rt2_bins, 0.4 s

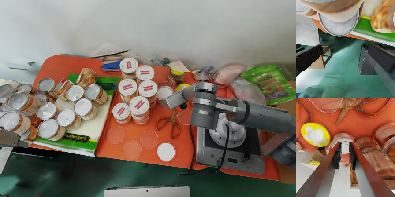R 591 -130 115, 33 15 -93, -44 90 -1, 16. L 405 537 119, -2 0 -100, 1 -100 0, 96. Camera 289 2 781, 42 -3 -91, -4 -100 1

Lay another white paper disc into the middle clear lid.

0 172 130 128 130 127 162 217 128 128 128 128 128 128 0
